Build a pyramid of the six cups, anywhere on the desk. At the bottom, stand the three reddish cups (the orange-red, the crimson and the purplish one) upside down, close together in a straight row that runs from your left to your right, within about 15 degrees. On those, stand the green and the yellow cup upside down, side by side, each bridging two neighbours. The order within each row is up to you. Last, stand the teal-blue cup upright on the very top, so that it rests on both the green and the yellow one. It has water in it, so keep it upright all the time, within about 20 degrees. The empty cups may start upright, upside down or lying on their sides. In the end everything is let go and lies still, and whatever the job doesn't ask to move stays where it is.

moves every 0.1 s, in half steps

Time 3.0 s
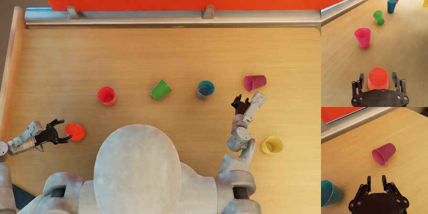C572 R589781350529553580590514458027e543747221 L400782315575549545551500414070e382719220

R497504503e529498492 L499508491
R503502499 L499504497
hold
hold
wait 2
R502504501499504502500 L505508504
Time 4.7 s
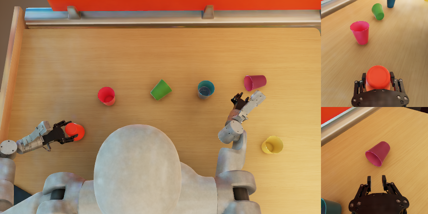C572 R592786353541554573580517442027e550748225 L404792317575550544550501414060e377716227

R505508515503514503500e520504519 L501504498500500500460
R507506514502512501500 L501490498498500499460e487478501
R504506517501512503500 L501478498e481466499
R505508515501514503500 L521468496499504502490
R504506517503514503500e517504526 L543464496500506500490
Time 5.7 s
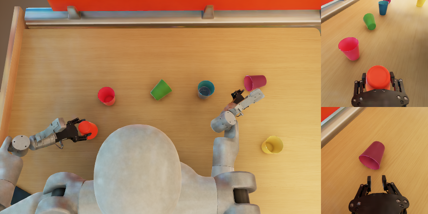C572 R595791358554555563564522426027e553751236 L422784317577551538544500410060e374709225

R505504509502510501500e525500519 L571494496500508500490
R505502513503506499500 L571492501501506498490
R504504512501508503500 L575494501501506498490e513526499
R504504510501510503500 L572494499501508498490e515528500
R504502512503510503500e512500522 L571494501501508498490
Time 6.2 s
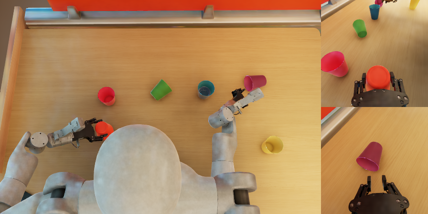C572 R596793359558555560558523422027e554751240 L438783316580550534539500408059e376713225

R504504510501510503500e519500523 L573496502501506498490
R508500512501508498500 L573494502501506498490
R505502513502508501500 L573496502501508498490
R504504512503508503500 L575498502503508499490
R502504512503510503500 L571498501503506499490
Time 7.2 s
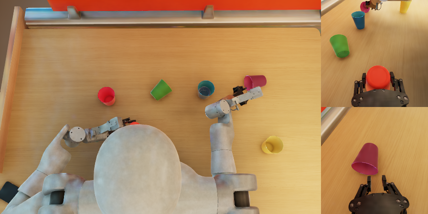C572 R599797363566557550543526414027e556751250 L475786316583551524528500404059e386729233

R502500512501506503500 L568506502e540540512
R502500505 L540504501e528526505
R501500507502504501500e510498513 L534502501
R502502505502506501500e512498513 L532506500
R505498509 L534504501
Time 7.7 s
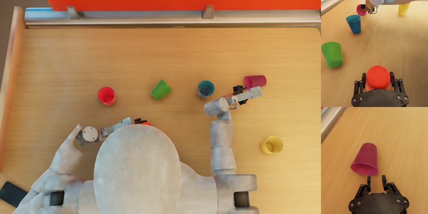C572 R599798363567558547539527412027e557751252 L485787316583550523527500404059e392735234

R503498510 L528504501
R502500505502502501500 L523502501
R500498504 L514502502
R500498506502504501500 L510502502
R500500506 L510502502
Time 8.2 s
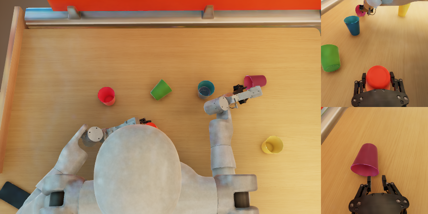C572 R599798364568557546537527411027e557751254 L490788316584550523527500404059e395738235

R501500507500504500500 L513502501
R503500503 L513502501
R502500505502504501500 L513502501
R503502503 L513502501
L508500501
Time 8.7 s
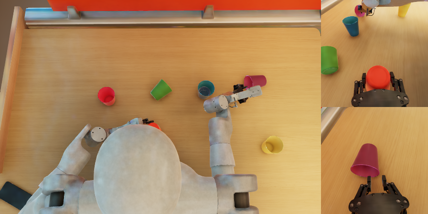C572 R600799365569558545535527411027e556751256 L492789316584550523527500404059e396739236

L504500502
hold
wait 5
R504508502
R510516502
R522516505
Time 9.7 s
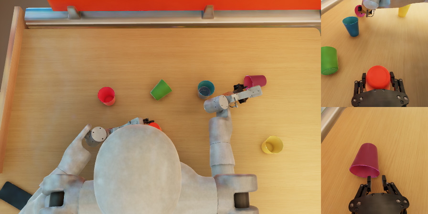C572 R600800365569557545535528411027e556751256 L493789316584550523527500404059e396739236

R530512506
R532506507
R529504508
R523500507500502500489
R516500504500502500489
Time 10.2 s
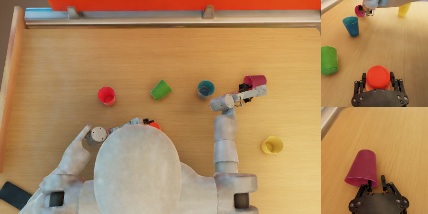C572 R607802367569557544534528410021e558750259 L493789316584550523527500404059e397739236

R508500501499500502477
R504500500499500502482e515498500
R504498500500500500492e515498500 L500504500
R504498500 L498510499
R502486501 L500512500
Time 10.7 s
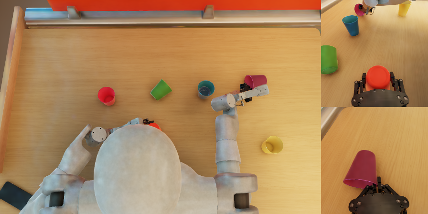C572 R608802367568558544534528410003e561750258 L492790316583550523527500404059e397739236

R500474500 L500514500
R489456495502492494498 L500510500
R477448488506482490498 L500506500
R463452480507476488498 L502502501500502500514
R454456475505474487498 L502500501500502500512
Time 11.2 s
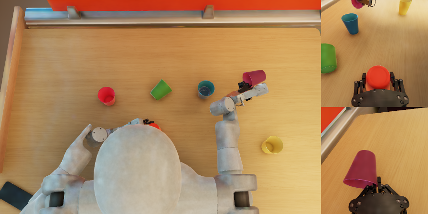C572 R604791367567552554545530416003e563750251 L493792316583550523527500404060e397739236

R456466476505478489498 L501500498500502500510
R454468475506478490498e508496438
R448464474507474488498e509492435
R452472474505476489498
R450474473505476489498 L498496499
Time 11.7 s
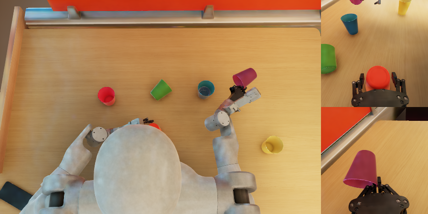C572 R591779362557540572566529431003e566748235 L493792316584550522526500403070e397739237

R446468474507476488498 L496490498
R450474475505478489498 L494488500
R448478474505476489498 L492486499
R440474473507474488498 L492484499
R444482473505478489498e511482457 L494486500
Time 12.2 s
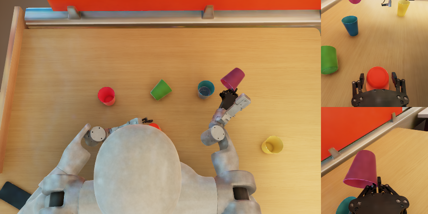C572 R578771357546529584581526447003e572744225 L492789316584550522526500403070e396739236

R444484473505478489498e510482461 L492480499
R437484470506476490498 L490474498
R442488472506476490498 L490476498
R442490472505476489498 L487476499
R436488472505474487498 L484474502498500499500
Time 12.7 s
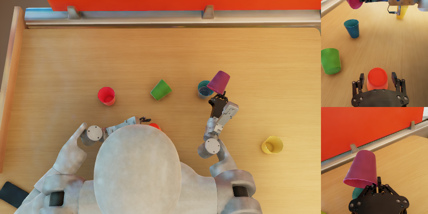C572 R562765351528518594593518468003e576738217 L490783316584550522526500403070e393736236

R440492473506478490498 L485476505498502499500
R440494471506478490498e509482478 L482476508496504498500
R434492471505474489498 L479470513494504498500
R442496472504478491498 L479474515
R442494472506478490498 L480474518496504498500
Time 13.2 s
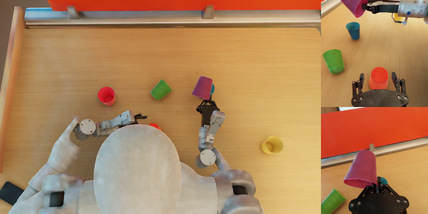C572 R547761345510509599599509489003e580734213 L486777317586549517522495403070e390735238

R434496471507474488498 L478474517491508496500
R442500472505476489498 L476478522494504498500
R444498473505474487498e514486493 L474478526493506497500
R436494472508468486498e519484495 L470472525490510494500
R444498473509466484498 L480464533490508494500
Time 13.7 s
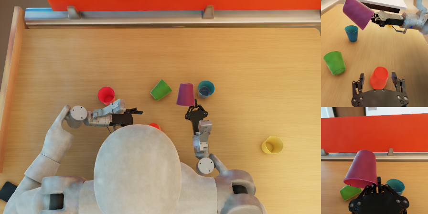C572 R531759339485501599599497515003e585731213 L480770322589546506514485402070e389734247

R450498475509466482498 L493460532489508495500
R459500479509466482498 L503458529490510494500
R464498483511466483498 L508458527490510494500
R471498486512466481498 L516460524488510493500e496484563
R475498488511466483498 L526458521488510493500e495480565
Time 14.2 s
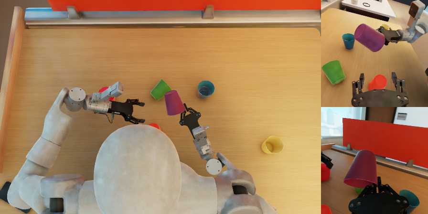C572 R520758334455496589588479543003e594726218 L482760327591540492504473404070e390733260

R478496491511466483498 L522466520488510497500
R481496492512466481498 L526466515489510495500
R493498497507480488498 L517478511493506495500
R496500498506482490498 L516482509493506495500e495478535
R491500494506478490498e514492519 L519482506491506496500e492474540
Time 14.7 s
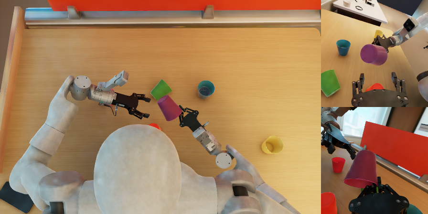C572 R516757332435497576572465560003e601722226 L488754330592534482495464407070e392730271

R494498498506480490498e513494521 L513486510494506500500
R496498498508480490498 L512486507494506498500
R496498498509478489498 L513486505495506496500
R497500501506482490498 L511488505495504496500e496478526
R497498501505486493498 L507492503494502498500e488472525
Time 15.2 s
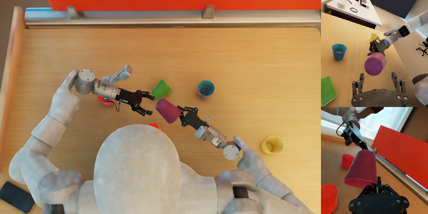C572 R515757332422499563557455569003e605720231 L491750331592530476490460409070e393727278

R496500498502488494498 L500498504497504501500
R496500498502488494498 L505494504496504498500
R497500497505488493498 L509490504496504498500
R498498499505488493498 L508492501496504498500e498482521
R498500499502492496498 L506496502e494482515
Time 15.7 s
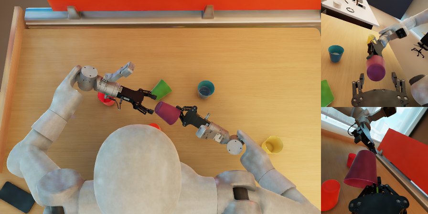C572 R514757331416501554547450573003e606719235 L493749332592529472486457411070e393724282

L497502503
L497500501
hold
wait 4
L512504498
L522510494
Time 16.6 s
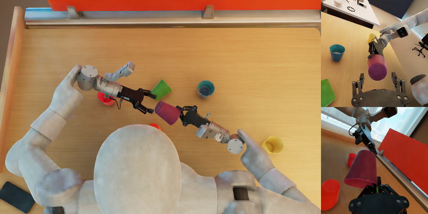C572 R513757331416501554546450573003e607719236 L493749332592529472487457411070e392723283

L531514487
L533520483e505502504
L533520483e502498505
L528518485
L521510491
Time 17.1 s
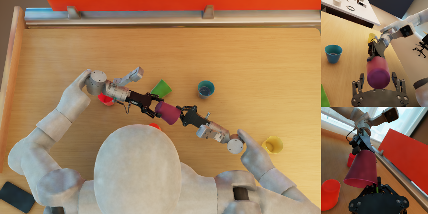C572 R513757331416501554546450573003e607719236 L500754329591529472487457411070e394724284

L515506491
L509506495500498500460
L506504496500498500460
L502502496500500500460e493490506
L501500498500500500460e494486509
